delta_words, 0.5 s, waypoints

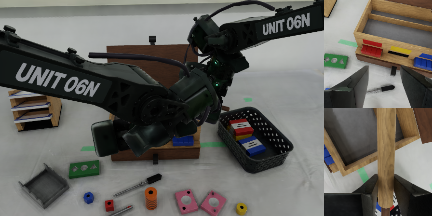R 122 419 545, -6 92 38, 33 -34 88, 20. L -44 383 401, -19 70 69, 96 -3 29, 39. Camera 561, 0 62 78, 100 0 0

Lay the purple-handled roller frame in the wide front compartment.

R left 96 up 5 away 36 tipaway 5 ccw 21 tipright 5 close 13 L left 7 down 67 near 121 tipnear 12 ccw 6 tipright 4 close 4
